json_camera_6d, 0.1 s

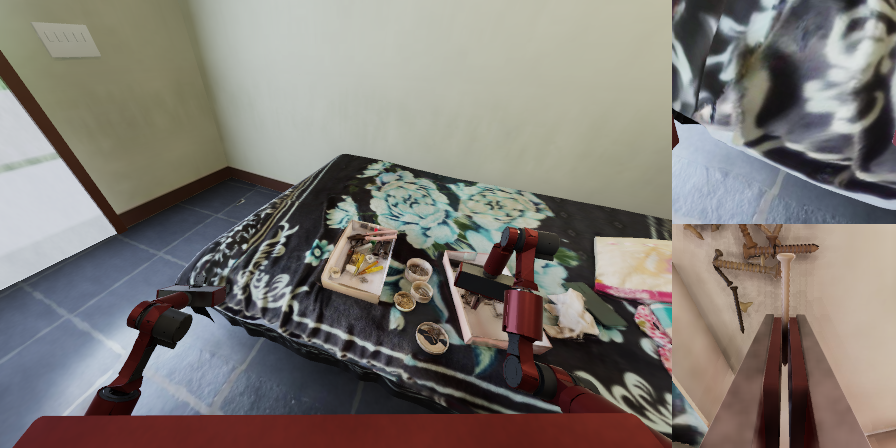R 463 270 764, 4 82 58, 88 25 -41, 2. L -422 219 781, -2 8 100, 100 4 1, 92. Base. Camera 720, 0 -79 -61
{"right": {"position": [0.463, 0.270, 0.764], "rotation": [0.482, -0.519, 0.705, 0.875, 0.253, -0.412], "gripper": 0.002}, "left": {"position": [-0.422, 0.219, 0.781], "rotation": [0.034, -0.996, 0.077, 0.999, 0.035, 0.013], "gripper": 0.092}, "base": [0.000, 0.000, 0.000]}

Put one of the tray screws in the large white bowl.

{"right": {"position": [0.463, 0.248, 0.747], "rotation": [0.483, -0.520, 0.705, 0.875, 0.253, -0.413], "gripper": 0.000}, "left": {"position": [-0.422, 0.219, 0.781], "rotation": [0.034, -0.996, 0.078, 0.999, 0.035, 0.014], "gripper": 0.092}, "base": [0.000, 0.000, 0.000]}
